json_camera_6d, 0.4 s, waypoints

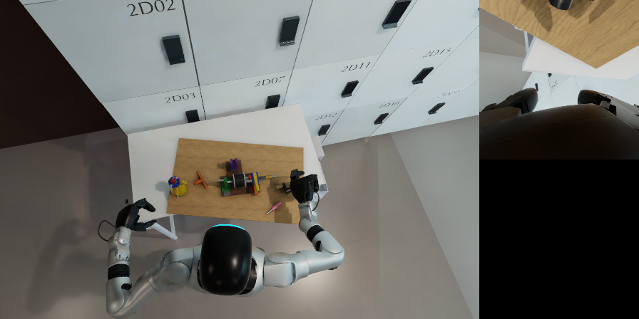R 261 75 1133, 41 -26 88, -63 -77 7, 44, tips -28 58 137, -30 109 129, -55 42 57. L -307 199 1040, 81 7 59, -16 -93 33, 27, tips 26 64 128, 31 100 127, 56 43 50. Camera 1181, 1 -36 -93
{"right": {"position": [0.261, 0.075, 1.133], "rotation": [-0.657, 0.584, 0.477, -0.635, -0.770, 0.068], "gripper": 0.044, "thumb": [-0.028, 0.058, 0.137], "index": [-0.030, 0.109, 0.129], "middle": [-0.055, 0.042, 0.057]}, "left": {"position": [-0.307, 0.199, 1.040], "rotation": [-0.571, 0.355, 0.740, -0.156, -0.932, 0.327], "gripper": 0.027, "thumb": [0.026, 0.064, 0.128], "index": [0.031, 0.100, 0.127], "middle": [0.056, 0.043, 0.050]}}

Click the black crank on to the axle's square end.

{"right": {"position": [0.288, 0.075, 1.149], "rotation": [-0.872, 0.422, 0.249, -0.392, -0.905, 0.163], "gripper": 0.061, "thumb": [-0.029, 0.052, 0.137], "index": [-0.031, 0.114, 0.129], "middle": [-0.055, 0.042, 0.057]}, "left": {"position": [-0.307, 0.199, 1.040], "rotation": [-0.571, 0.354, 0.740, -0.157, -0.933, 0.325], "gripper": 0.032, "thumb": [0.026, 0.064, 0.128], "index": [0.031, 0.100, 0.127], "middle": [0.056, 0.043, 0.050]}}
